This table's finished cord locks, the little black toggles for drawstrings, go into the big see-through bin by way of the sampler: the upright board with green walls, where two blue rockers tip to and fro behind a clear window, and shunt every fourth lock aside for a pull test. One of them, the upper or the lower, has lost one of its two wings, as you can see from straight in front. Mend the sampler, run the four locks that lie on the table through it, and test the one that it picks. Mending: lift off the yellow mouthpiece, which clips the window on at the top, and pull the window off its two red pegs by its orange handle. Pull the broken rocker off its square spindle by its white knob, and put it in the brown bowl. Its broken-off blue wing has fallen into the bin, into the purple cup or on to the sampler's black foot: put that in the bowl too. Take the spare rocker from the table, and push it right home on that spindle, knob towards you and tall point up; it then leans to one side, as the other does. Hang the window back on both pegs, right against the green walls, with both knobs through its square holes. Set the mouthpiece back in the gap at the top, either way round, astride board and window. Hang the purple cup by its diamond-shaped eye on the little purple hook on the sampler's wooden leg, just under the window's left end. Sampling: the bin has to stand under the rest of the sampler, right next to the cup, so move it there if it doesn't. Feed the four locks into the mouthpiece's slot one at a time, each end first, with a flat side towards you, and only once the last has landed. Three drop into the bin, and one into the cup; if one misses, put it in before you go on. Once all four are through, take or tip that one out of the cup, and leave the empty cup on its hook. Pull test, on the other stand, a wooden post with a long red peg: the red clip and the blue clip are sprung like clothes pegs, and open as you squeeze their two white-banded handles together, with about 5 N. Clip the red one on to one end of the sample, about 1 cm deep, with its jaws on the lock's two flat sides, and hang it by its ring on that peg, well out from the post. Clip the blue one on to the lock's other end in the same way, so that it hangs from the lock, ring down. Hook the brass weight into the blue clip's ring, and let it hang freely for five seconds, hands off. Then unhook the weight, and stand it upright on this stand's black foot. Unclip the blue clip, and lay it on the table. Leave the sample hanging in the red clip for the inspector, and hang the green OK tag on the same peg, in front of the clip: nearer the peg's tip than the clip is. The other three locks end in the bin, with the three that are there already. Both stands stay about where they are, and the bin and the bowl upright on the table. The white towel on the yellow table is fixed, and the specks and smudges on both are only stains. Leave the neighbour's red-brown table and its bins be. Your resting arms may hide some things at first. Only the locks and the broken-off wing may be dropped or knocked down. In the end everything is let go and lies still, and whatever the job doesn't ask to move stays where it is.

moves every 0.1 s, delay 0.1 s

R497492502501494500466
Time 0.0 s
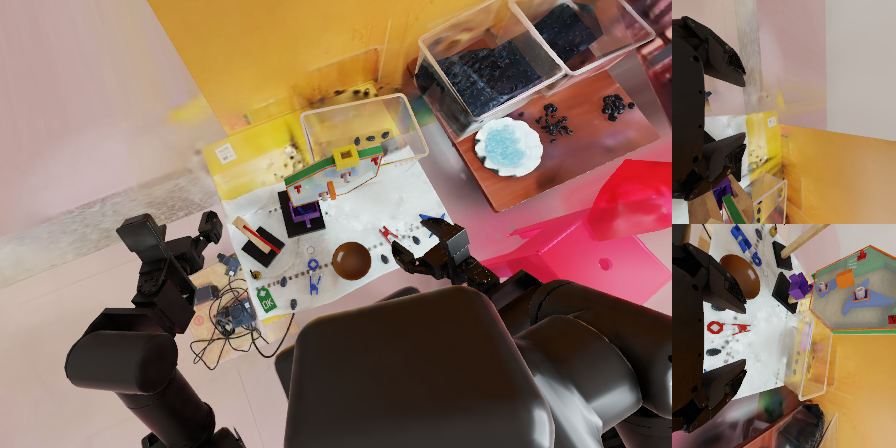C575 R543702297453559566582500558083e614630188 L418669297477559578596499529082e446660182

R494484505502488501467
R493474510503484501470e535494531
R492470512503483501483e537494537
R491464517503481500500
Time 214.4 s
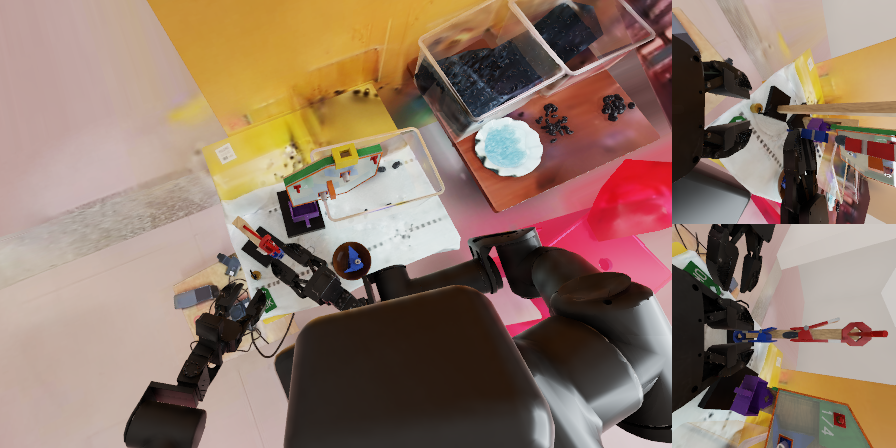C575 R463701281422526557559499581021e591656265 L444717262526557578595500469041e423629143

R499498500
R499498500
R499498500
R499498500
R499498500
R499498500
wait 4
R501496501501499498490
R502491503502498496490
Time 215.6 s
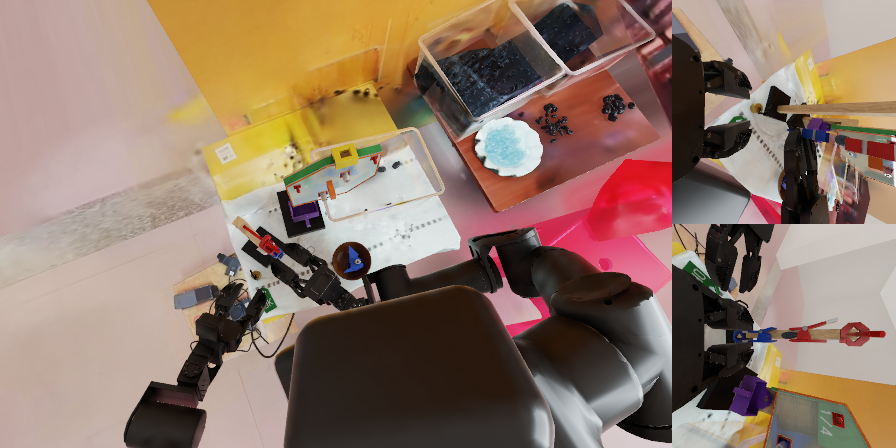C575 R463701281422526557559499581021e591656265 L444717262526557578595500469041e423629143

R501485503
R500483500
R499490499
R500496501
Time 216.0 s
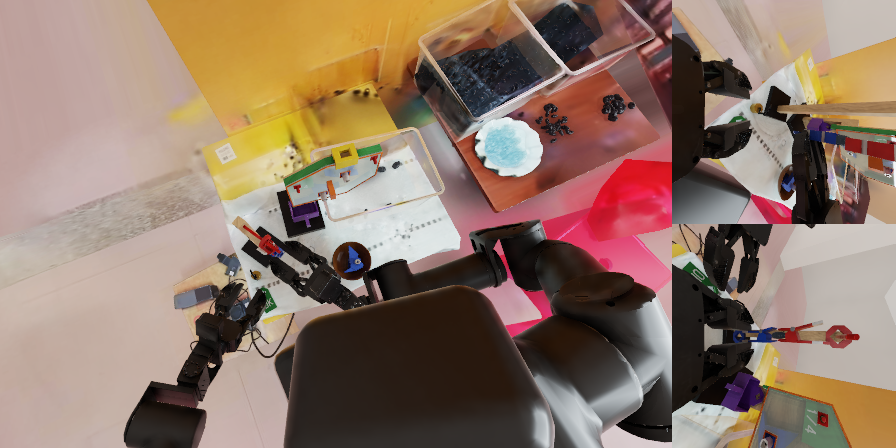C575 R463696281422528556558496582021e593654268 L444717262526557578595500469041e423629143

hold
hold
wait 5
R497501497500500500536
R495501493500500501536
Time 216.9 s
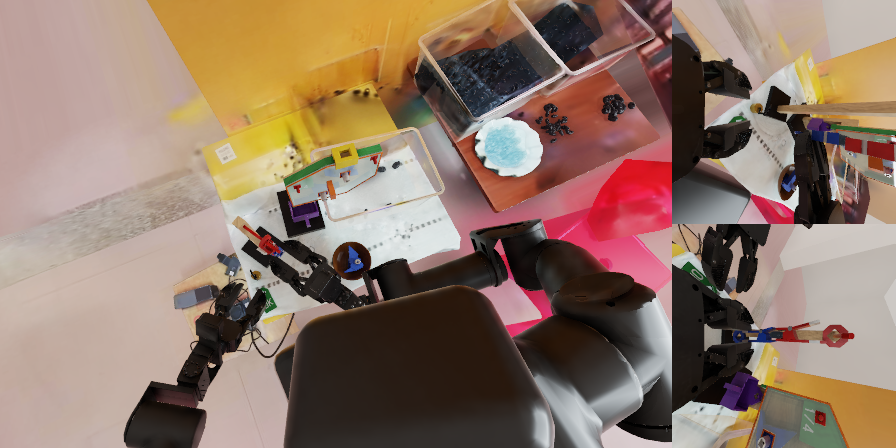C575 R463695281422528556558496582023e593654268 L444717262526557578595500469041e423629143

R496501494500500501531
R500503496500500500514
R509500492
R514497487
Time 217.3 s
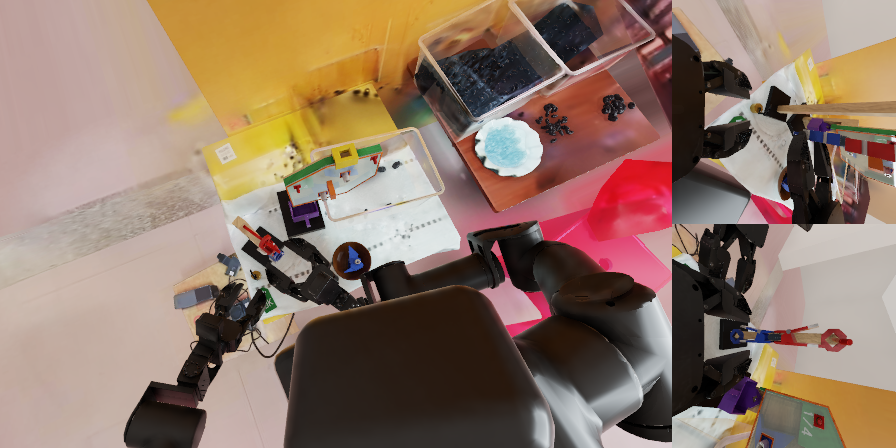C575 R462695280422527557558496581055e592655268 L444717262526557578595500469041e423629143

R515497485
R509498490e503496505
R508500492e502496506
R506497492
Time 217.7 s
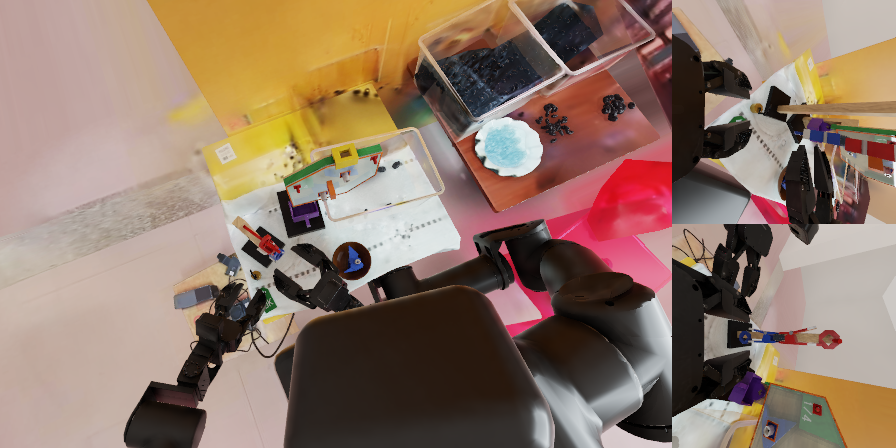C575 R467694276422527557558496581055e595653268 L444717262526557578595500469041e423629143

R507498492
R506498493
R507500493
R507499492
